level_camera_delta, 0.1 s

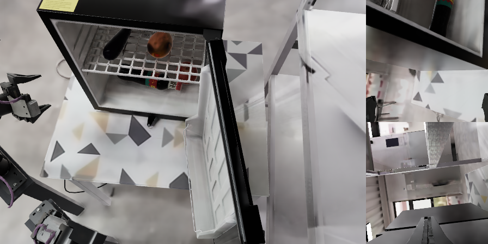R 171 677 49, 54 2 84, -10 99 4, 0. L -423 715 448, 68 39 62, 9 80 -59, 89. Camera 960, 0 90 44, 100 0 0

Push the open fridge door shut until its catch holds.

R459475492497504492500
